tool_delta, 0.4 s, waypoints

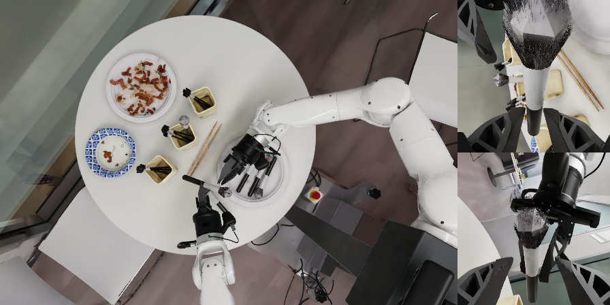R -24 921 -37, -65 0 -76, -22 -96 18, 41. L -86 931 -51, -19 49 85, 7 87 -49, 17. Camera 1112, 0 100 6, 100 0 0

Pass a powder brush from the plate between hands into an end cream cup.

R501499527500500499488 L500500500500500500483
